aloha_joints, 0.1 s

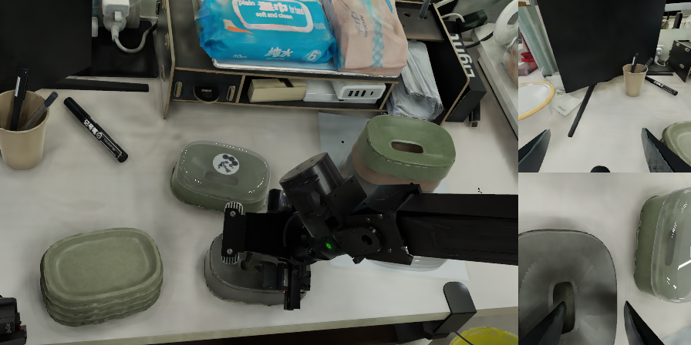R joints 38 102 58 -14 6 -48, 338 -55 35, 44 24 -86, 90 -13 42, 52. L joints 1 2 1 -5 -6 2, 244 328 142, 98 13 -13, 12 -99 -4, 88. Camera -105 192 772, 59 -27 -76, -17 -96 21
[0.013, 0.027, 0.016, -0.084, -0.109, 0.040, 1.00, 0.663, 1.783, 1.017, -0.251, 0.103, -0.845, 0.59]

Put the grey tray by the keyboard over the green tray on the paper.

[0.013, 0.027, 0.016, -0.084, -0.109, 0.040, 1.00, 0.649, 1.818, 1.015, -0.209, 0.092, -0.862, 0.58]
